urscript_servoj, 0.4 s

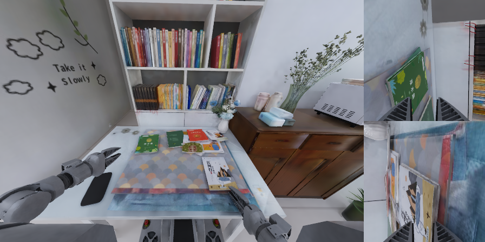R joints -141 -10 13 -130 101 -12 9, 160 -253 32, 92 17 -36, -36 -6 -93, 23. L joints 102 5 -45 -127 -129 41 41, 316 385 150, 91 -17 -37, 37 -7 93, 30. Base. Camera -120 24 609, 87 -2 -49, -1 -100 2
servoj([-2.4654, -0.1777, 0.2246, -2.2705, 1.7617, -0.2094, 0.1590]) # right
rq_move(206) # right
servoj([1.7794, 0.0859, -0.7835, -2.2202, -2.2513, 0.7113, 0.7212]) # left
rq_move(191) # left
set_base([0.000, 0.000, 0.0000])

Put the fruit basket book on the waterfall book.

servoj([-2.6253, -0.1351, 0.3007, -2.4039, 1.7864, -0.2493, 0.2094]) # right
rq_move(191) # right
rq_move(192) # left
set_base([0.000, 0.000, 0.0001])
